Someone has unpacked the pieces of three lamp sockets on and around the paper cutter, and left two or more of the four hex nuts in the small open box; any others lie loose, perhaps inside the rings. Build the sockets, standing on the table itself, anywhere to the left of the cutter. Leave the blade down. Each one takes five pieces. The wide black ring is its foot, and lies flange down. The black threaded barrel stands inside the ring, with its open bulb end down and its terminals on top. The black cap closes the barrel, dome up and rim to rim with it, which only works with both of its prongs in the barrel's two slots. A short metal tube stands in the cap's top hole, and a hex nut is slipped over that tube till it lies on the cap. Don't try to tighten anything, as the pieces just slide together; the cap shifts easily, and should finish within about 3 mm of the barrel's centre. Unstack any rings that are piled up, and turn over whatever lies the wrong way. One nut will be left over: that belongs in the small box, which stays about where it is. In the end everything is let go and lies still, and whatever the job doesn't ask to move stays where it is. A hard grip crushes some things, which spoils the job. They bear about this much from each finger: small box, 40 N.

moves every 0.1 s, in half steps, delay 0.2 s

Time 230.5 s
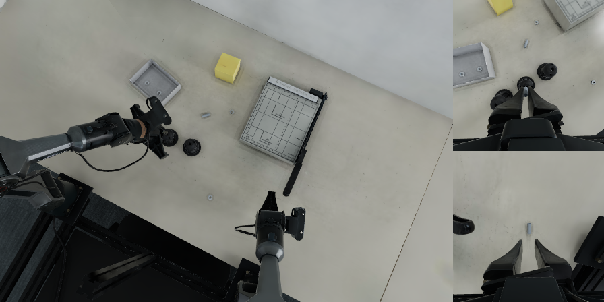C579 R530766252509600500485502401021 L456756316533592520552501414006

L504510501
L502512500
L500512498
L497514496
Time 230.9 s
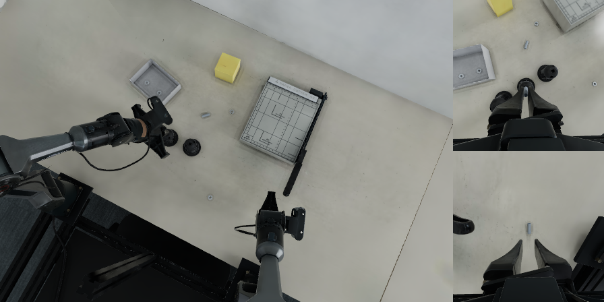C579 R530766252509600500485502401021 L457756317533592521552501414006

L497514496
L500512498
L500510498
L500508498
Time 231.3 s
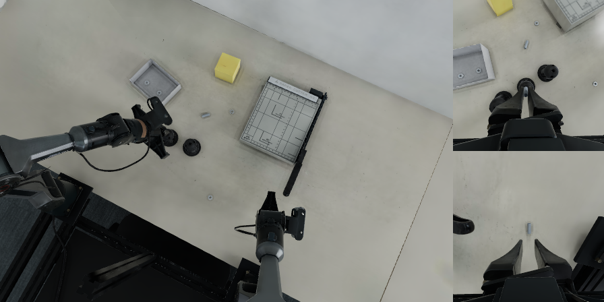C579 R530766252509600500485502401021 L456757317534592521552501414006

L500508498
L500506498
L500504498
hold
hold
